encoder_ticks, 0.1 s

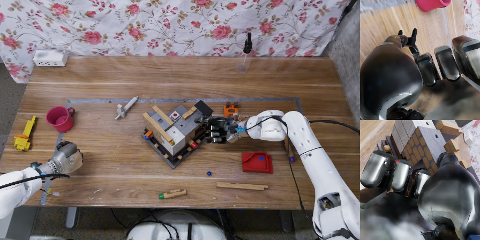R joints -12 -43 -42 -77 110 -65 -24, 598 -62 154, 28 96 -2, 0 2 100, 22, tips 3 -156 237, 3 -188 239, 9 -150 145, 31 -152 139, 49 -153 126. L joints 84 69 -12 -108 100 -29 10, 489 421 66, 50 46 -73, 67 -74 0, 5, tips -28 164 220, -29 180 219, -17 159 128, 3 163 122, 21 171 111. Camera 109 -12 1041, 49 1 -87, 2 -100 0
1911,1560,1574,1171,3300,1312,1781,22,3,-156,237,3,-188,239,9,-150,145,31,-152,139,49,-153,126,3005,2830,1909,824,3189,1717,2166,5,-28,164,220,-29,180,219,-17,159,128,3,163,122,21,171,111

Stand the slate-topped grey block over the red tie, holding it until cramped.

1909,1563,1571,1175,3290,1316,1789,0,3,-156,237,3,-187,239,9,-150,145,31,-152,139,49,-153,126,3005,2830,1909,824,3189,1717,2166,0,-28,164,220,-28,180,219,-17,159,128,3,163,122,21,171,111
